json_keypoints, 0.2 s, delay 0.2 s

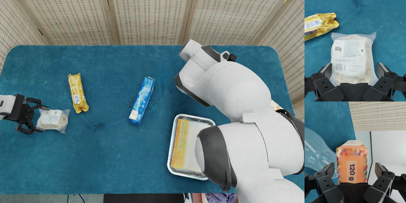R 590 -387 109, -38 -84 -38, -16 -35 92, 78. L 452 460 36, 1 -58 -82, -100 -1 0, 85. Camera 225 -7 880, 37 1 -93, 5 -100 1
{"right": {"points": [635.4, -286.0, 154.9, 598.0, -370.2, 63.8, 582.1, -404.1, 154.3]}, "left": {"points": [450.8, 529.0, 134.2, 399.2, 459.6, 35.9, 503.9, 460.2, 36.2]}}

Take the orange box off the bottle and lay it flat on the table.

{"right": {"points": [635.3, -285.9, 154.9, 598.1, -370.3, 63.9, 582.0, -404.1, 154.2]}, "left": {"points": [453.6, 525.5, 123.4, 400.6, 456.9, 25.1, 505.4, 456.8, 24.7]}}
